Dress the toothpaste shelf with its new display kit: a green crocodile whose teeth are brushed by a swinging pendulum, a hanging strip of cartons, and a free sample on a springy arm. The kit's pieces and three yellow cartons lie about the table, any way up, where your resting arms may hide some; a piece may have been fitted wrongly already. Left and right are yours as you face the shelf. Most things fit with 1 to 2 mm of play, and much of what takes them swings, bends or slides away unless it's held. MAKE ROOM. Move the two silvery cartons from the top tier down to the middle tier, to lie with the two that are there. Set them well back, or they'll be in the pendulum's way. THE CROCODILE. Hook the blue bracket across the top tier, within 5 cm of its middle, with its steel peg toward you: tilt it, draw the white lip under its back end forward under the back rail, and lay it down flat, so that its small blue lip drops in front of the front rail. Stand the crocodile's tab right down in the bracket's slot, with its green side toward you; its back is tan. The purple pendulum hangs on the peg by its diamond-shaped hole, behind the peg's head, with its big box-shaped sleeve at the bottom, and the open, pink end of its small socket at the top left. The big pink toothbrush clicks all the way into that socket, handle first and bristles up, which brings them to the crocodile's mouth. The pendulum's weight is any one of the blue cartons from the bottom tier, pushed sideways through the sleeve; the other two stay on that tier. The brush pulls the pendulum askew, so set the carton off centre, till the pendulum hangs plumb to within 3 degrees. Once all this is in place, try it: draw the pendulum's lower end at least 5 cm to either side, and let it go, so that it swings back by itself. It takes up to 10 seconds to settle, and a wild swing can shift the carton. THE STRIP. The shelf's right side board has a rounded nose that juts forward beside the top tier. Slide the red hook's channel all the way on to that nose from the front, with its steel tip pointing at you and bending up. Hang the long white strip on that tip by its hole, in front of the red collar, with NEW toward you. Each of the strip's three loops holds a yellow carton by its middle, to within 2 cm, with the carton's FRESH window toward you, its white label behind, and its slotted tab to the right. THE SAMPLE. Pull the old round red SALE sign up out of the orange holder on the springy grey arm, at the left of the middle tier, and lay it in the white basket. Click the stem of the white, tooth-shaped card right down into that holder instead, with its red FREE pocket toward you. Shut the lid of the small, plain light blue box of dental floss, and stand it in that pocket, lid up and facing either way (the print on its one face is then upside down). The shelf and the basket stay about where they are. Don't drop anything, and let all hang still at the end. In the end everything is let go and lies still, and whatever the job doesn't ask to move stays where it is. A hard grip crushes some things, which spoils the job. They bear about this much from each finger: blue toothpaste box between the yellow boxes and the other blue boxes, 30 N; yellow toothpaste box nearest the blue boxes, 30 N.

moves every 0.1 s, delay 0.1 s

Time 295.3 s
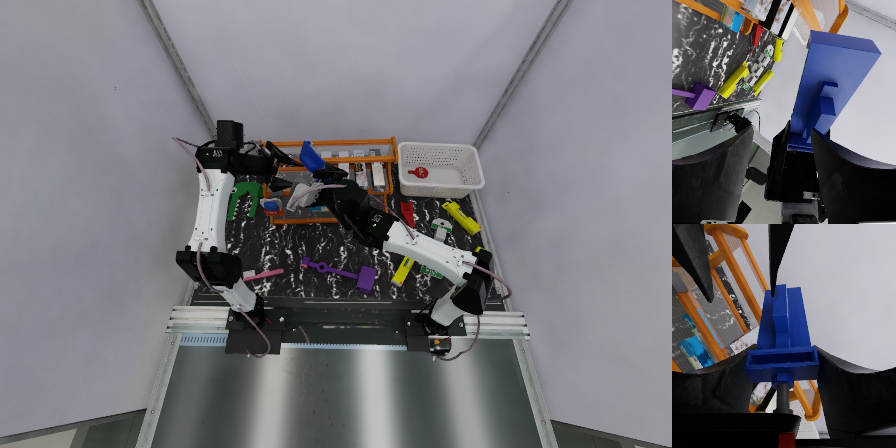C560 R486643374445506583541415534058 L470649376577556532538420547063

L499493496
L499493496
L500494496
L501495497
